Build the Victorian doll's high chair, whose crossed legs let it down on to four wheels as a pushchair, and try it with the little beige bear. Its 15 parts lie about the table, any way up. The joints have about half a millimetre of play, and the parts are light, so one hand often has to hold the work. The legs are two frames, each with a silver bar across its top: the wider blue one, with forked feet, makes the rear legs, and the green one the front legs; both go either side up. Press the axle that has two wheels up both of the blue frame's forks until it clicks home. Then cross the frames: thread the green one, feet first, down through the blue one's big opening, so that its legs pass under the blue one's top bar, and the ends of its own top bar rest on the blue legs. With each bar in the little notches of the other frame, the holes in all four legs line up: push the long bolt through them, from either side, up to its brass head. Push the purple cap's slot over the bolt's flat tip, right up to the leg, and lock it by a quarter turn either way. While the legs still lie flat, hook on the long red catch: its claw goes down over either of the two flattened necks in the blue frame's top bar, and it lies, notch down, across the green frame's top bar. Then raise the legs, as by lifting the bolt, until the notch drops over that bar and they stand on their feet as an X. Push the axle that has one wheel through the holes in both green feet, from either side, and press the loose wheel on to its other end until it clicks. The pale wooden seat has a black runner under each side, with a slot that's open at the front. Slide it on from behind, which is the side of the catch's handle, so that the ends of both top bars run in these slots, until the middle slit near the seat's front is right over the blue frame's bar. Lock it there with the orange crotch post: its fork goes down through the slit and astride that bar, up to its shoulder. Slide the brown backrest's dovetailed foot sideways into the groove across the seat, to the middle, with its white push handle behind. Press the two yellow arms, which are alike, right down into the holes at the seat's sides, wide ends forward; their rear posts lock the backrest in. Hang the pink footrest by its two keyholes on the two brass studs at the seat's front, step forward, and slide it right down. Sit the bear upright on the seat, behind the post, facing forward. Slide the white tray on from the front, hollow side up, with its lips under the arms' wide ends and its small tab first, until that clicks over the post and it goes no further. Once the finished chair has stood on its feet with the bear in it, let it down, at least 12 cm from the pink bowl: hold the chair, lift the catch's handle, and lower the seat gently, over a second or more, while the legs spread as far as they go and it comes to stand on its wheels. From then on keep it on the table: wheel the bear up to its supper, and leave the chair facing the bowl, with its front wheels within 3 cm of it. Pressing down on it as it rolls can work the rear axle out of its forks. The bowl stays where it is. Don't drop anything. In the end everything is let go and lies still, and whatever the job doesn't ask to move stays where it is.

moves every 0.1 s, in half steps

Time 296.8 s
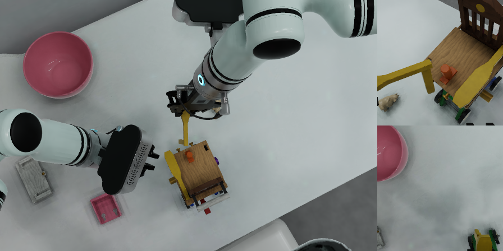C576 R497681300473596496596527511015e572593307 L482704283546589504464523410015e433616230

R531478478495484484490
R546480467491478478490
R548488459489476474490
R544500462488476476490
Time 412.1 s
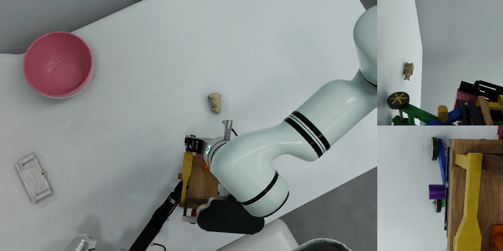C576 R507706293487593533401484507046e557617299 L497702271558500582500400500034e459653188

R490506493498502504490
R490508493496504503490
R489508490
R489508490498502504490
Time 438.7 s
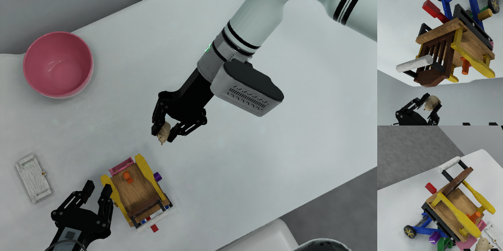C576 R488684291446568451416452526024e575619302 L465672268529545585404518524023e455634146

L512504513508524533500
L512504513509524531500
L512504513507522530500
L511506514507522530500
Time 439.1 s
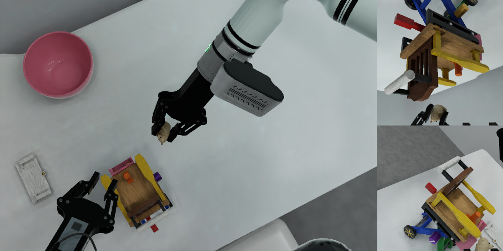C576 R488684291446568451416452526024e575619302 L467672271532547582408494539023e450635150

L513504514509524531500
L513504514509522531500
L513506514509522531500
L516502513509524531500
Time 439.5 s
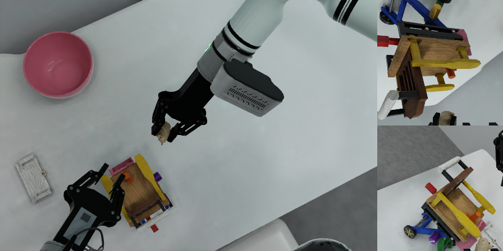C576 R488684291446568451416452526024e575619302 L470673274534549580420471552023e445635154

L516502513510524530500
L516502513510524530500
L518504514510524530500
L517504511510524530500
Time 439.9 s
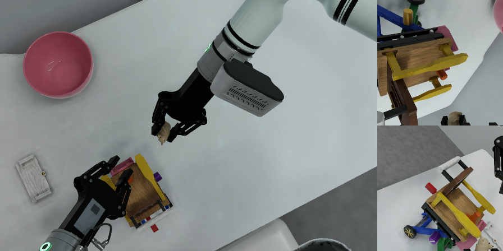C576 R488684291446568451416452526024e575619302 L473673276537551578438451562023e441636159

L520504510510524530500
L517504511510524530500
L520502510510526530500e470492528
L520502510511526528500
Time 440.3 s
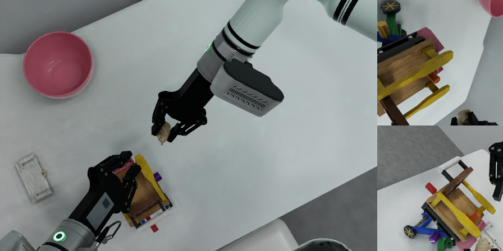C576 R488684291446568451416452526024e575619302 L476674278539553575458438566023e437635163

L520502510512526529500
L520504510512526529500
L519504507512526529500
L517502506511524526500
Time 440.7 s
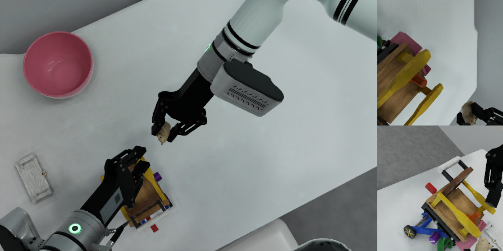C576 R488684291446568451416452526024e575619302 L481674280542555572488424564023e433634169

L511502505505514516500
L509502505506512514500
L513502502509516518500
L514500503507518517500
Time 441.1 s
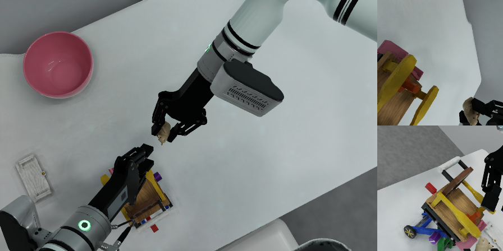C576 R488684291446568451416452526024e575619302 L483675281543556571502421561023e431633172

L513498505509520518500e479486523
L514500503511522522500
L508502502507516517500
L504502502503506508500
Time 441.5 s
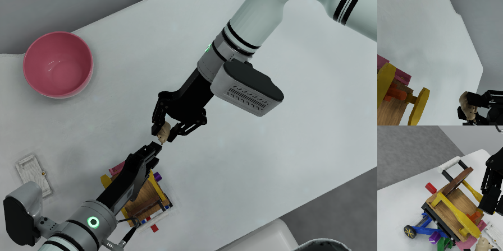C576 R488684291446568451416452526024e575619302 L485674282545557569521419554023e428631176

hold
hold
hold
hold
L509510509
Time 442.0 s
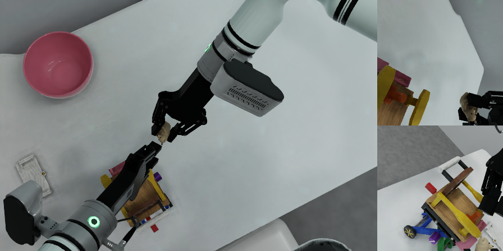C576 R488684291446568451416452526024e575619302 L485674282544558569522419554023e428631176

L514518516500498500500
L514516516
L512512515
L508512515
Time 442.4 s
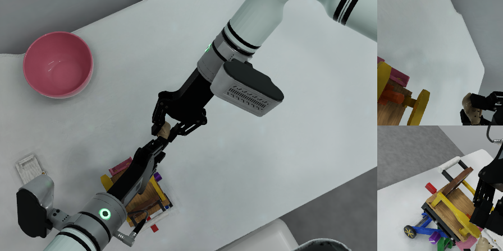C576 R488684291446568451416452526024e575619302 L488678285544558569521419554023e431636179

L507512513
L505510512
L505508512
L505508512
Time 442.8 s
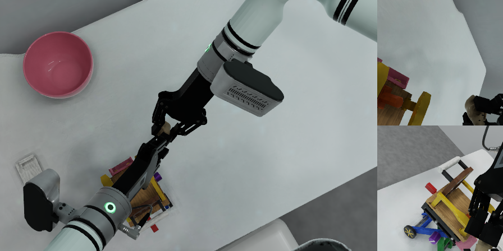C576 R488684291446568451416452526024e575619302 L489680287544558569521419555023e432637181

L507508513
L504506509
L502502505
L499500502501500503477
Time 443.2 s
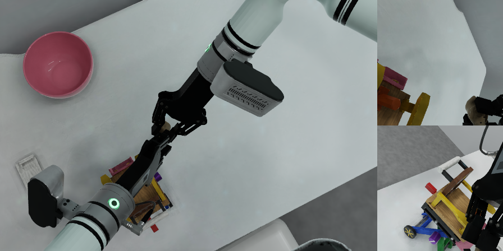C576 R488684291446568451416452526024e575619302 L490680288544558569521419554023e433638182

L499500502501500503477
L500500500500500500487
L500500500500500500487
L500500500500500500487
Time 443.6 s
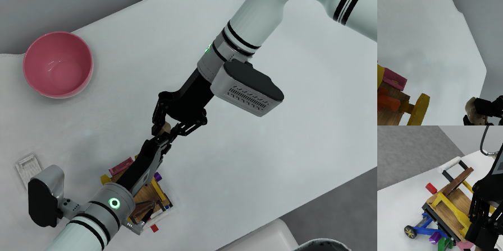C576 R488684291446568451416452526024e575619302 L490681288543558569522419554014e433638182

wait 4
R500500500500500500514
R500500500500500500508
R500500500500500500506
hold
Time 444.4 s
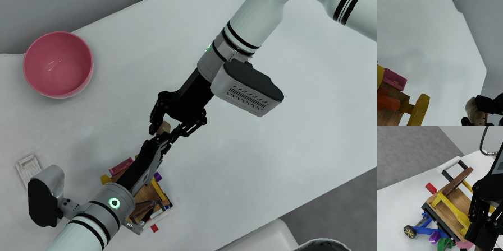C576 R488684291446568451416452526032e576619302 L490681288543558569522419554014e433638182

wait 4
R512488508
R520474517
R534470531
R545472534
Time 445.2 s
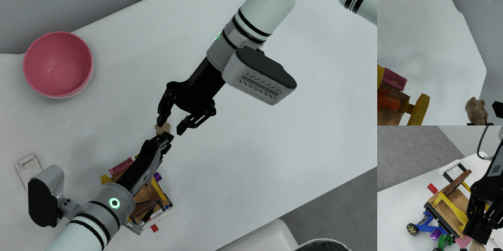C576 R492679294446568450416452525032e578616303 L490681288543558569522419554014e432637183

R554492539502502496500 L492492485487506500490
R556510540503502495500 L483486471473510500490
R535538529504504488500 L474480471469512504490
R513554518505506482500 L478482469469514504490
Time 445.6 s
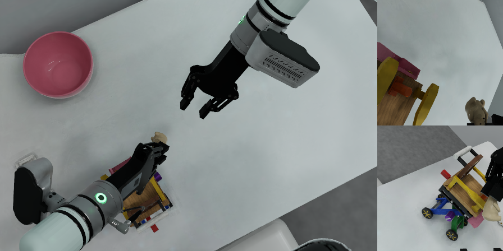C576 R501683301449572453414456526032e580615303 L488678282548569554525430567014e424629191

R480554494505502485500 L479484471469514504490
R459548484505502487500 L478486473467512503490
R447540473504502488500 L479486476467512503490
R445536472505500491500 L480488477466510505490
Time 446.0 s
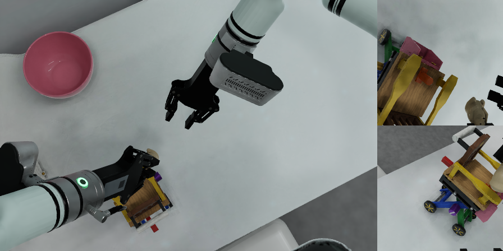C576 R493692298455578457411464527032e571617302 L484676276550581531533449579014e419617203

R443532471505500491500 L482488478466510505490
R443532471505500491500 L485490477467512503490
R445532472504500493500 L485494477469510504490
R454530476503500495500 L488494480471508503490
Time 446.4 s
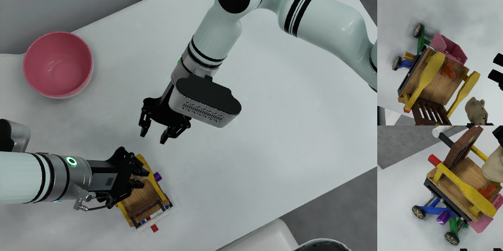C576 R483697293459581459409467527032e561618300 L481675271549586511539467586014e420610214

R466522483503500495500 L496496487479508503490
R484510492 L496500487476508503490
R496504498 L495502479469510504490
R502502501 L495508484468512506490
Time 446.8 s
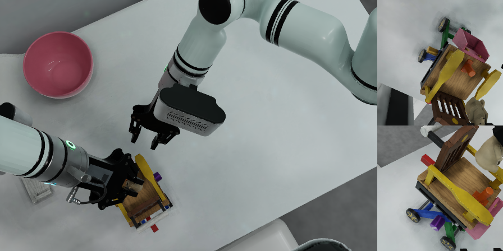C576 R478700291460582459409469527032e555618298 L478676268547588491545485588014e425606225

L497514487470510505490
L502512492479506503490
L505510496491504500490
L505512498
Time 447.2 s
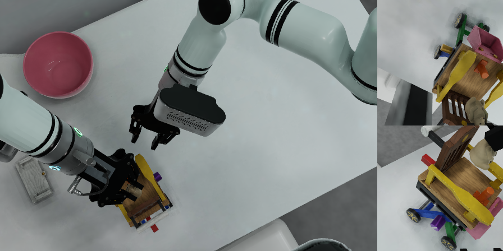C576 R479700291460582459409469527032e555618298 L478678266544587476550499587014e432605234

L501516498
L501516498
L500516500
L502510501
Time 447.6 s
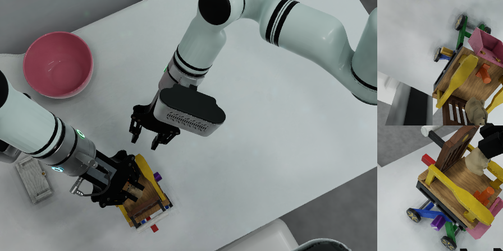C576 R479700291460582460409469527032e555618298 L478681266544587476550499587014e433607234

L501504498
hold
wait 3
L500510500497498501490
L500520500
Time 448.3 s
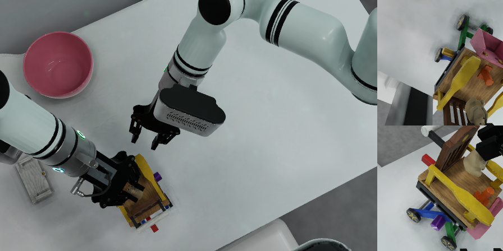C576 R479700291460582460409469527032e555618298 L478683266544587476549500587014e433607234

L502526501
L502522501
L500520500
L500512500
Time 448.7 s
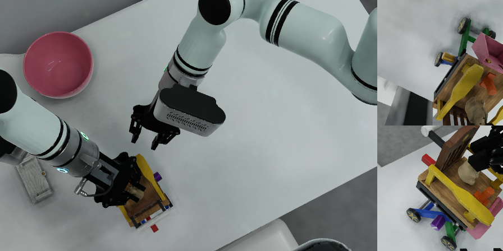C576 R479700291460582460409469527032e555618298 L478686266544587475549500587014e434609235

L501512498
L501514498
L501512498
L500510500
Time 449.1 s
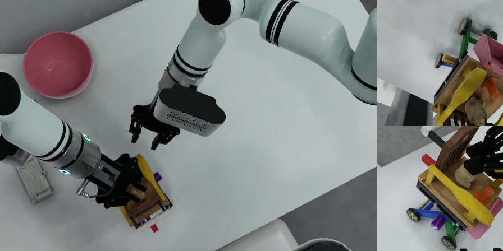C576 R479700291460582460409469527032e555618298 L478689266544587475549500587014e435610235

L500510500
L500508500
hold
hold
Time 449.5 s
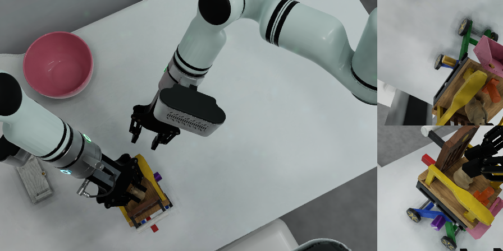C576 R479700291460582460409469527032e555618298 L478690266544586475549500587014e435611235

hold
L498502499499500502514
L498502499499500502508
L498502499499500502506
hold
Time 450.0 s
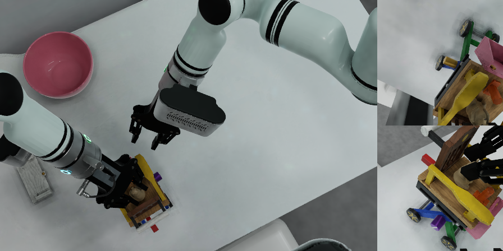C576 R479700291460582460409469527032e555618298 L478690266543587475549501587022e435611235

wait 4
L494484504
L487470509
L475460514505504503535
L466458514511506505535
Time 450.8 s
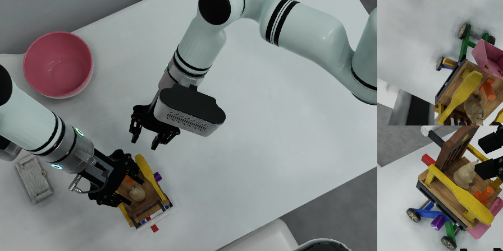C576 R479700291460582460409469527032e555618298 L475685267541588476551500586041e434608235

L453476510520512510523
L440498503526516515505
L429514498527516518500
L428520497526516520500
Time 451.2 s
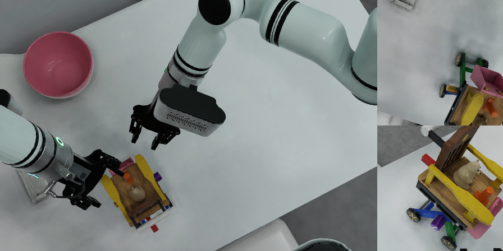C576 R479700291460582460409469527032e555618298 L464684268530595487560492579055e427605228

L425526493523516521500
L428528492521518520500
L452518493514510512500
L454520494512510511500
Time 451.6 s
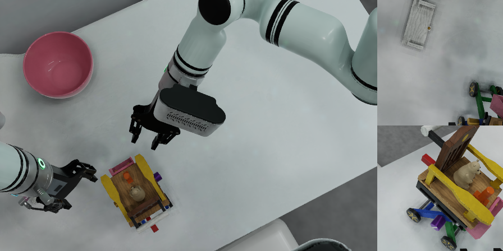C576 R479700291460582460409469527032e555618298 L452689268518598498569489571055e421605219

L440526494516514517500
L450520492512510515500
L453522492513510514500
L442530495516514517500
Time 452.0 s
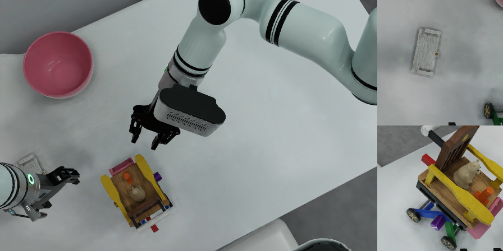C576 R479700291460582460409469527032e555618298 L444693268510599506576489564055e418606213

L451524491511510514500e487492469
L459522493509510513500e489492472
L456522498512512515500
L456524493511510514500
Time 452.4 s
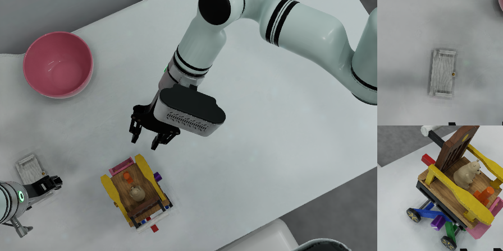C576 R479700291460582460409469527032e555618298 L434698266499599514582493557055e416606207

L472514493506506510500
L478512495504506509500
L480512499505506507500
L479514496505506507500
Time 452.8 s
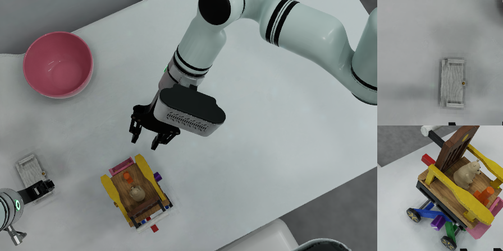C576 R479700291460582460409469527032e555618298 L428702266493598519585496553055e415607203

L484510496504504506500
L487510495504504506500
L487508498504504506500
L488510496502504505500
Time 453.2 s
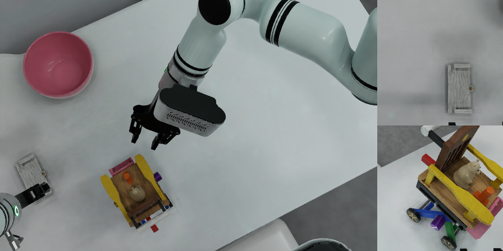C576 R479700291460582460409469527032e555618298 L425704266489597522586499550055e415608201

L487508498504504505500
L494506499
L499504497
hold
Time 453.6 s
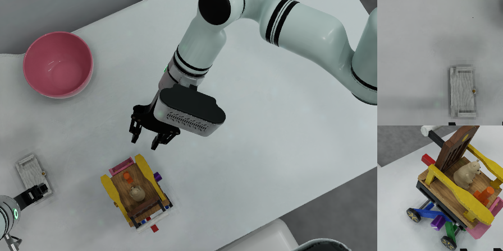C576 R479700291460582460409469527032e555618298 L424705266488596523587499549055e415609200

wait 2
L487506520
L475514541
L473530553
L478542552
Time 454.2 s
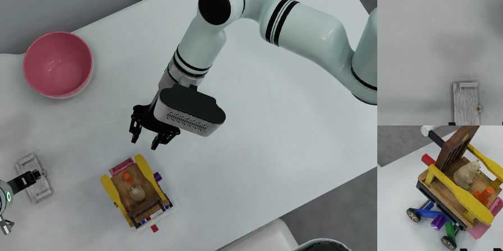C576 R479700291461582460409469527032e555618298 L419709273487596523587500549055e417611205

L482546545
L485550542498498499500
L487558538
L493550532
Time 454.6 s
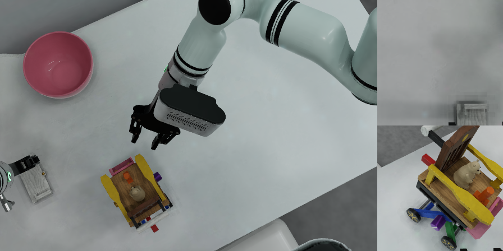C576 R479700291461582460409469527032e555618298 L415719281487597522587500549055e423617214

L495544522
L495540518
L498534513
L502528510
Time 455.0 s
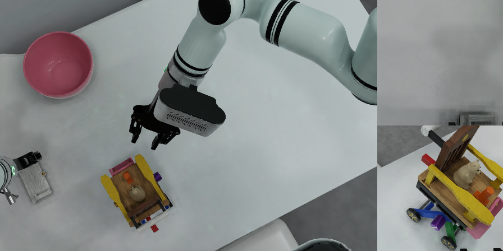C576 R479700291461582460409469527032e555618298 L413727284487597522587500549055e427622218

L503522508
L503520508
L501514507
L502514505
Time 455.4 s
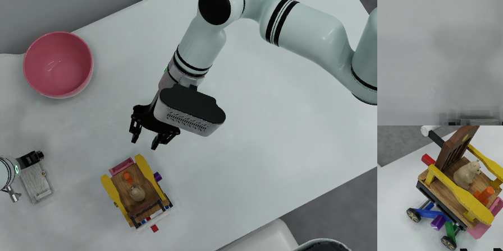C576 R479700291461582460409469527032e555618298 L413730285487597522587500549055e430624220

L502514505
L502514505
L504508506
L502506505
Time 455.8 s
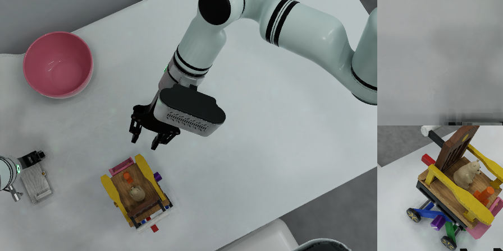C576 R479700291461582460409469527032e555618298 L413733285487597522587500549055e432625222

L503504504
hold
L504500502500500500460
L502500501500500500460
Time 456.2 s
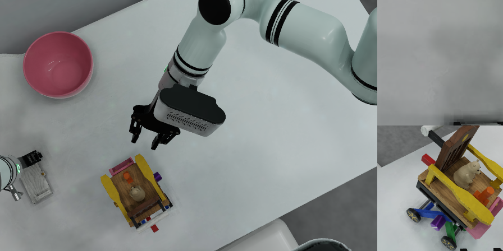C576 R479700291461582460409469527032e555618298 L413733285487597522587500549044e433626222

L502500501500500500460
L502500501500500500460
L502500501500500500460
hold
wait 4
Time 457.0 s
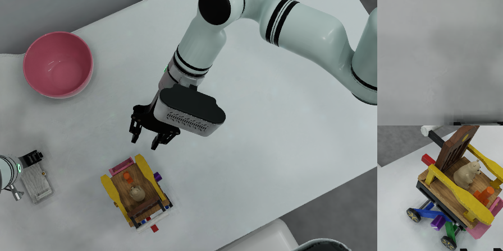C576 R479700291461582460409469527032e555618298 L413733286487597522587500549044e433626222

R508484506499496515524 L500482500
R515466510500490531524 L500464500
R524458514502492537516 L497446501510498498490
R523456512501492538500 L498440499520492497490
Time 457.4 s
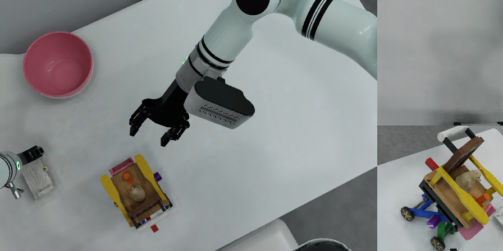C576 R481695292449575458414453521055e567621300 L415727287489596525587497550044e428623219

R525456513501492538500 L511432496526488493490
R526456515502496537500 L521428497530488490490
R523458512503496533500 L529430501530490490490
R521462511502496530500 L528436498527490491490
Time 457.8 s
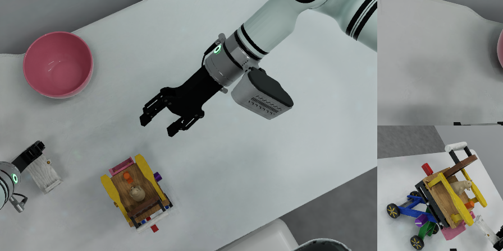C576 R486685295432558456430429513055e581626298 L422711288493589545580478556044e419619202

R516472508502498523500 L521452497520492492490e485486450
R516472508502500523500 L523454498520492492490e489490452
R518466509505498530500 L529446501522492491490
R516472508503498524500 L529454501520494492490
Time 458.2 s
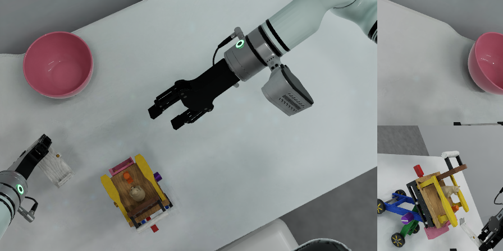C576 R489678297423546456445417509055e588630295 L429701289496581558575464555044e418619191

R518468509502500526500 L530450499522492489490
R520458510505500534500 L541438503528490485490
R525456513506502537500 L552434504531492482490
R523456512508502538500 L555438503530492481490
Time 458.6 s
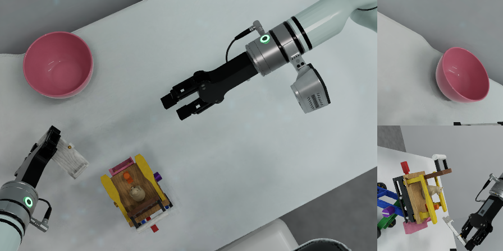C576 R493670299414529457466406503055e592633291 L438689290500569573567446551044e422624180

R521454511509502536500 L555440503529490479490
R520454510509504536500 L558440505529492479490
R517454511508506538500 L558446505530492477490
R518456509508506538500 L555446506530492477490
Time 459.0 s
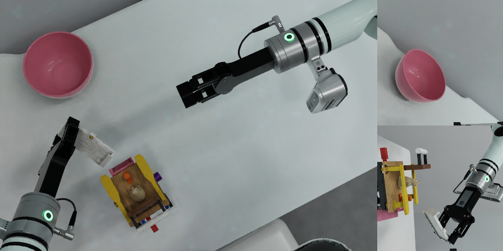C576 R497661301408509461492400496055e593637287 L450676292506551586555427540044e431632169

R513454509509508536500 L555452506528494476490e557536459
R510454507509510536500 L555452508530496477490e558532465
R504472505505506521500 L557458507528498476490
R502492501499502506500 L555460506529496474490
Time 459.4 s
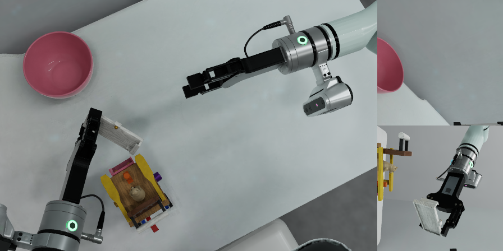C576 R499654302406493465510401491055e592639285 L462666293511531595541412524044e443639163

L553466507527498473490
L548472507523498476490
L529484504516498486490
L525488504514500487490
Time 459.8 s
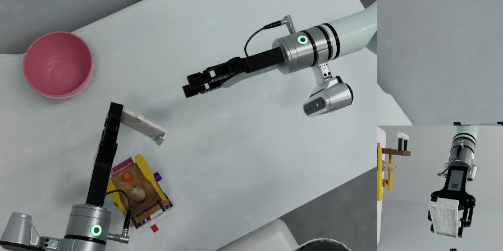C576 R499654302406493465511401491055e592639285 L471661295514515598528405511044e452643160

L524490506514502487490
L526490506514502487490
L518494505510500489490
L513496505509500491490
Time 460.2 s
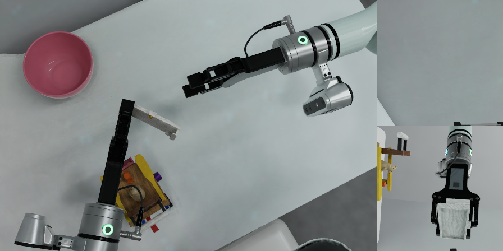C576 R499654302406493465511401491055e592640285 L476658296516504599520402501044e455645162

L512498504509500491490
L513500505509502491490
L513498505509502491490
L511498505509502491490
